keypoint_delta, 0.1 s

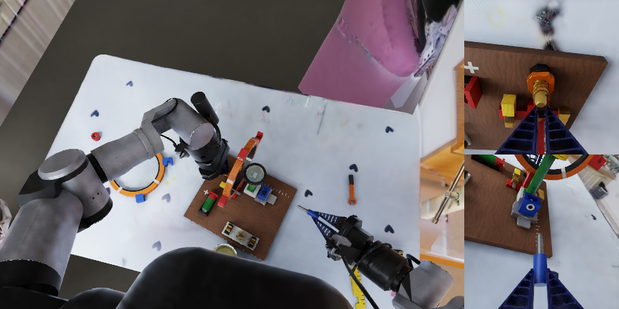R 230 827 146, -64 44 64, 42 -50 76, 15. L -20 868 289, 26 96 -9, 34 -1 94, 10. Camera 915, 0 93 37, 100 0 0

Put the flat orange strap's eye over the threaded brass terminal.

R500500500506493511494507489 L501500501494500485498500504
